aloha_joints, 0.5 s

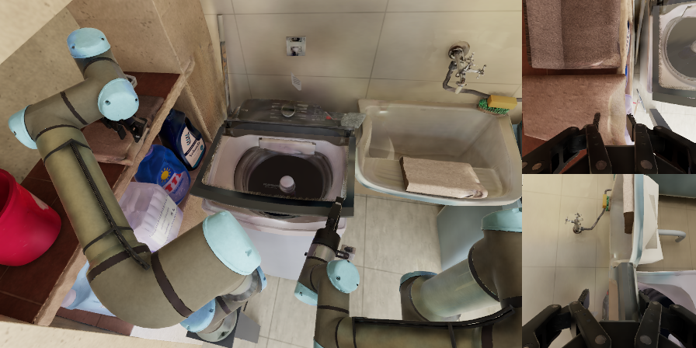R joints 1 -88 -141 -101 15 59, 389 -60 187, 97 -21 -14, -14 0 -99, 71. L joints -45 -82 -83 -95 100 227, 386 572 463, 0 25 -97, -1 -97 -25, 41. Camera -52 -3 1047, 51 22 -83, 21 -97 -13
[-0.778, -1.427, -1.443, -1.663, 1.748, 3.970, 0.47, 0.015, -1.538, -2.454, -1.755, 0.259, 1.031, 0.81]

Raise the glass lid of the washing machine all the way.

[-0.778, -1.427, -1.443, -1.663, 1.748, 3.970, 0.48, -0.018, -1.413, -2.457, -1.599, 0.261, 0.744, 0.80]
